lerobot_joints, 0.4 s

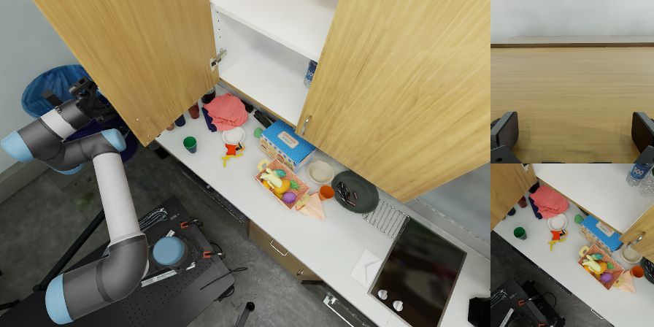R joints -118 -103 93 -171 -156 -90, 264 305 758, 100 -6 0, 0 -1 100, 85. Camera 123 -327 1272, 35 29 -89, 64 -77 0
{"j1.pos": -117.6, "j2.pos": -102.7, "j3.pos": 93.3, "j4.pos": -170.6, "j5.pos": -155.8, "j6.pos": -89.7, "grip.pos": 100}

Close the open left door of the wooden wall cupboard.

{"j1.pos": -121.6, "j2.pos": -105.5, "j3.pos": 95.6, "j4.pos": -169.9, "j5.pos": -154.7, "j6.pos": -89.5, "grip.pos": 100}
